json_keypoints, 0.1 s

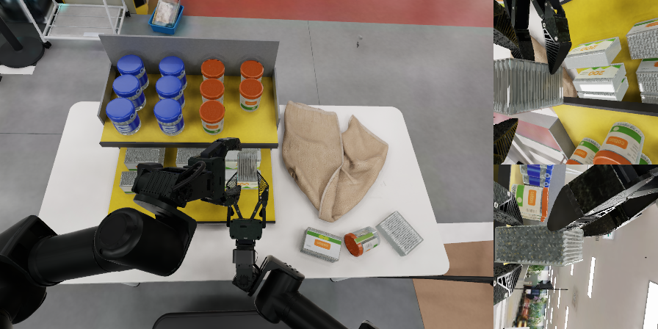R 461 -53 187, 94 -3 33, -6 -100 7, 45. L 448 -39 243, 48 -55 -68, 82 0 57, 83. Camera 149 -2 866, 44 -6 -89, -2 -100 6
{"right": {"points": [348.1, -49.3, 147.6, 463.2, -20.7, 185.1, 459.4, -85.9, 189.4]}, "left": {"points": [391.1, 27.2, 325.3, 490.4, -39.2, 272.6, 406.1, -39.0, 213.8]}}

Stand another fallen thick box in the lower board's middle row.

{"right": {"points": [347.0, -47.2, 147.7, 460.7, -40.7, 186.9, 459.6, -60.8, 188.3]}, "left": {"points": [391.1, 27.2, 325.3, 490.2, -39.2, 272.5, 406.2, -39.0, 213.8]}}
